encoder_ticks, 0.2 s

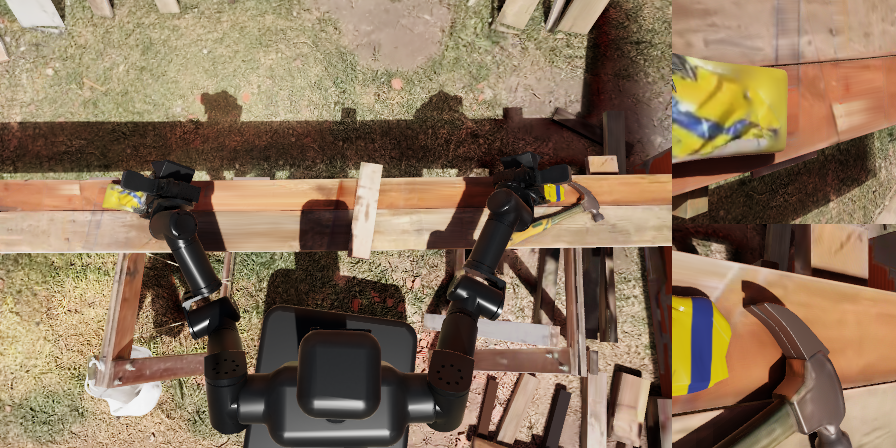R joints -45 -19 -19 -44 -41 21 -71, 547 -625 15, 2 -71 -71, -100 -2 0, 57. L joints -29 14 19 -85 55 41 90, 512 547 71, 11 70 -70, 99 -15 0, 105. Camera 149 5 1471, 20 0 -98, 0 -100 0
1541,1834,1826,1550,1581,2291,1238,57,1716,2211,2267,1080,2672,2517,3067,105

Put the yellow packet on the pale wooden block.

1574,1843,1830,1463,1571,2329,1209,16,1716,2211,2267,1080,2672,2517,3067,105
